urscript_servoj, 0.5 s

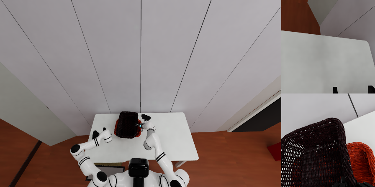R joints 120 113 -79 56 -77 -38 151, 527 26 159, 46 40 -79, -6 -87 -48, 11. L joints -46 -62 -49 -106 132 -90 -155, 424 360 198, 45 38 -81, 88 -4 47, 61. Camera -58 -9 1330, 67 -1 -74, 0 -100 1
servoj([2.0974, 1.9786, -1.3805, 0.9757, -1.3392, -0.6706, 2.6281]) # right
rq_move(208) # right
servoj([-0.8034, -1.0779, -0.8482, -1.8562, 2.3104, -1.5688, -2.7083]) # left
rq_move(2) # left

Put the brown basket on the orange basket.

servoj([2.0673, 2.0040, -1.3799, 0.9222, -1.3457, -0.6412, 2.6485]) # right
rq_move(255) # right
rq_move(0) # left
